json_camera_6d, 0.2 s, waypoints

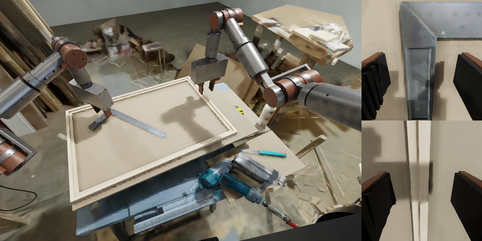R 115 -143 783, 0 66 75, 90 -32 28, 46. L -324 -37 719, 4 61 79, 88 36 -32, 51. Base. Head -11 49. Camera 632, 0 -66 -75
{"right": {"position": [0.115, -0.143, 0.783], "rotation": [-0.430, -0.683, 0.591, 0.903, -0.322, 0.285], "gripper": 0.046}, "left": {"position": [-0.324, -0.037, 0.719], "rotation": [0.482, -0.707, 0.517, 0.875, 0.360, -0.323], "gripper": 0.051}, "base": [0.000, 0.000, 0.000], "head": [-0.186, 0.849]}

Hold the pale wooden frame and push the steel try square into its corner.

{"right": {"position": [0.112, -0.137, 0.793], "rotation": [-0.425, -0.684, 0.593, 0.905, -0.316, 0.285], "gripper": 0.046}, "left": {"position": [-0.330, -0.033, 0.724], "rotation": [0.482, -0.703, 0.523, 0.876, 0.359, -0.323], "gripper": 0.052}, "base": [0.000, 0.000, 0.000], "head": [-0.180, 0.838]}
